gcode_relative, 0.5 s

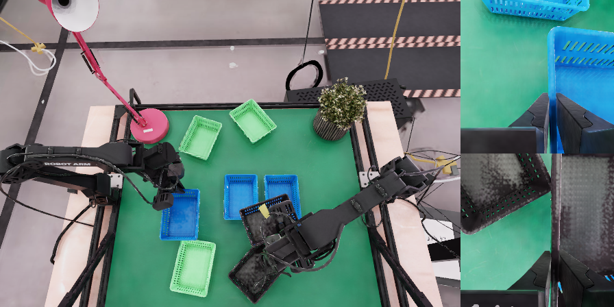R -148 -124 144, 16 17 -97, 92 32 21, 5. L -9 183 120, -19 -51 -84, -98 1 22, 5. Camera -265 2 1005, 40 3 -92, 0 -100 -3

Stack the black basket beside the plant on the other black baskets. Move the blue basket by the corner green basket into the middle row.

T1 G91 G1 X-23.8 Y2.6 Z0.3 A0.0 B0.1 C5.2 S0.0
T2 G91 G1 X15.6 Y-9.1 Z-2.2 A0.0 B0.0 C0.0 S0.0
